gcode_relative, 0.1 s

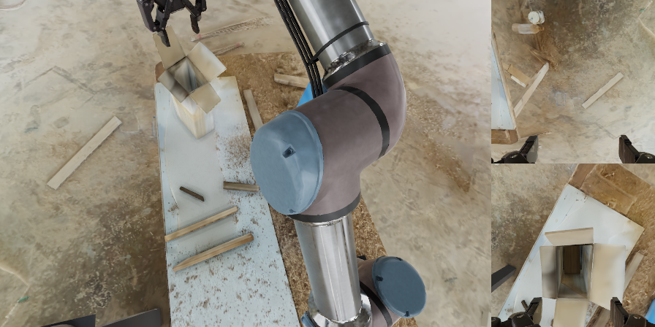R 613 -13 361, -12 -7 -99, 45 -89 1, 76. L 378 432 433, 47 -1 -88, 0 100 -1, 88. Camera 73 -13 773, 41 -17 -89, -21 -97 9

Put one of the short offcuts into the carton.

T1 G91 G1 X-0.4 Y-1.9 Z0.1 A0.0 B0.0 C-1.2 S75.3
